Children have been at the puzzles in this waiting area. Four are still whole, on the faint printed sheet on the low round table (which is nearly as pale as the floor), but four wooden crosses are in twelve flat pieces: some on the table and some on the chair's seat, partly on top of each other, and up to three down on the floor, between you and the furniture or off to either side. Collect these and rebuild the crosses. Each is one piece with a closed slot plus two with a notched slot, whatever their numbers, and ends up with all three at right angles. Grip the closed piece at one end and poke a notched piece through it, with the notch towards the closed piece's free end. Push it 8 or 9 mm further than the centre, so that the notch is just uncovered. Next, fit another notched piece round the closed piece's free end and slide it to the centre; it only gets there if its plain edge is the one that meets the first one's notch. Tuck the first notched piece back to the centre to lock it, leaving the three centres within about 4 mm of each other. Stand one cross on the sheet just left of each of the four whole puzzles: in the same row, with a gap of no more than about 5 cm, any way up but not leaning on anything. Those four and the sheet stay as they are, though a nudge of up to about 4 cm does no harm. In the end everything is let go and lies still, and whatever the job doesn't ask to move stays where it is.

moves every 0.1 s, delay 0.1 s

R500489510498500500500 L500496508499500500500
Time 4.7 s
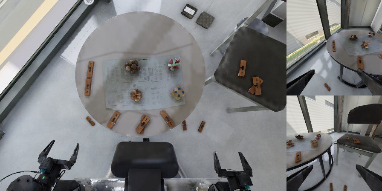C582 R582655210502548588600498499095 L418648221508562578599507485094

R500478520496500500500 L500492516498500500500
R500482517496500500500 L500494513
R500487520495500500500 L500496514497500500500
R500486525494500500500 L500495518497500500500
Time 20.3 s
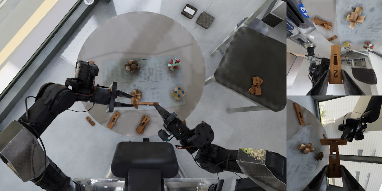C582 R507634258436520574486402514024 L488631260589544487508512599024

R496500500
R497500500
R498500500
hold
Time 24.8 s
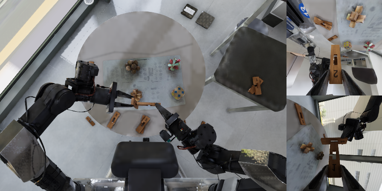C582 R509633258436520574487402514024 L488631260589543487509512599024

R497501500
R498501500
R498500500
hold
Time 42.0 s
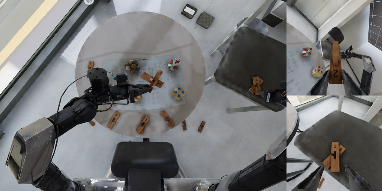C582 R637667276503589545600493506045 L505631273596519518526420446024

R503510500498502501500 L501501501505500500490
R502508500 L501501501503500500490
R501505500
R500502500
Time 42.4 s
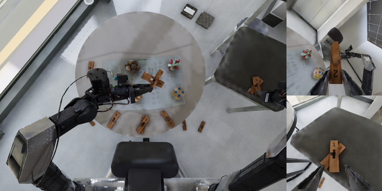C582 R638669276503590543600494504045 L505631274597518519526422443024

hold
hold
R500506501
R500509501
R500511500
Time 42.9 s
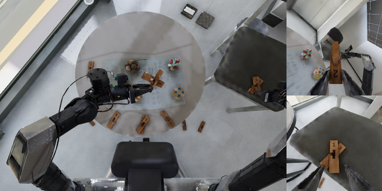C582 R638670277504590544600494504045 L505631274597518519526422443024

R501508499
R501508500
R501508501499500501500
R500510500
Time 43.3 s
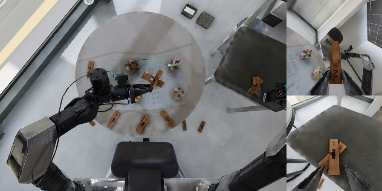C582 R638673277503590543600494504045 L505631274596518519526422443024

R500509500
R500505500500500501460
R500503500500500500460
R501502499500501500469
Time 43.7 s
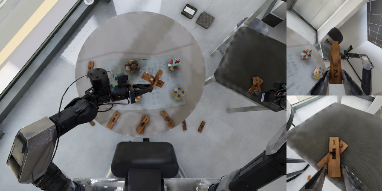C582 R638675277503590543600495505024 L505631274596518519526422443024

R500501499500501500476
R500501499499500500476
R500501499499500500476
hold
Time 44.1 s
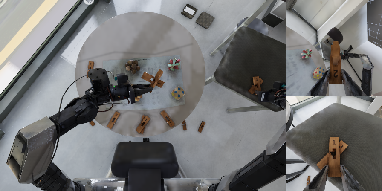C582 R638675277503590543600495504024 L505631274596519519526422443024

hold
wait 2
R499490500500501501490 L499502500506500503490
R497479499 L498504500512500505490
R487472500501506507490 L497505498513501506490
